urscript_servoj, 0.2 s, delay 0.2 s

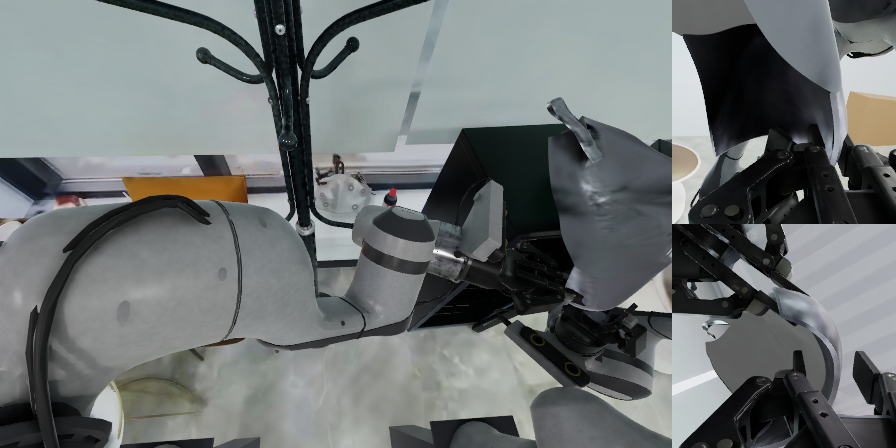R joints -88 35 26 -152 57 36 -117, 235 -440 1208, 13 35 93, -85 -45 29, 41. L joints -31 24 -30 -103 -106 120 -58, 243 -384 1222, -44 -89 9, -87 45 18, 14. Camera 129 -6 1617, 53 -6 -84, -6 -100 3
servoj([-1.5398, 0.6049, 0.4493, -2.6540, 0.9906, 0.6338, -2.0449]) # right
rq_move(136) # right
servoj([-0.5495, 0.4250, -0.5157, -1.8046, -1.8455, 2.0918, -1.0118]) # left
rq_move(213) # left

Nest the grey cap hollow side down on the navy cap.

servoj([-1.5345, 0.5922, 0.4590, -2.6563, 1.0076, 0.6108, -2.0241]) # right
rq_move(254) # right
servoj([-0.5477, 0.4239, -0.5162, -1.8060, -1.8447, 2.0898, -1.0113]) # left
rq_move(254) # left
